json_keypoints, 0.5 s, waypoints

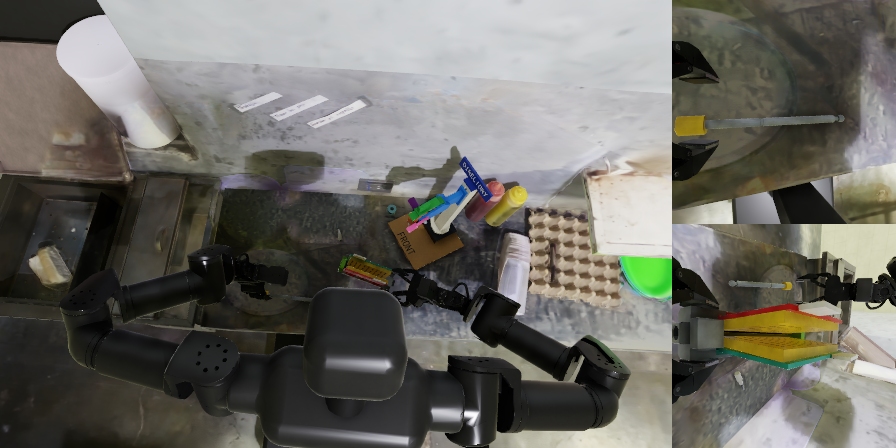R 289 -116 144, 29 85 -43, 96 -26 13, 48. L 256 236 71, -3 -34 -94, -100 6 1, 55. Camera 37 29 1284, 34 2 -94, 8 -100 1
{"right": {"points": [253.9, -218.6, 195.4, 256.8, -107.3, 139.2, 321.7, -125.2, 148.1]}, "left": {"points": [259.8, 276.5, 183.7, 218.8, 238.1, 71.2, 293.7, 233.6, 70.5]}}

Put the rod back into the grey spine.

{"right": {"points": [253.2, -217.8, 196.1, 277.8, -112.7, 142.4, 300.1, -119.0, 145.5]}, "left": {"points": [239.6, 300.8, 170.8, 201.3, 274.8, 53.8, 277.2, 273.4, 53.9]}}
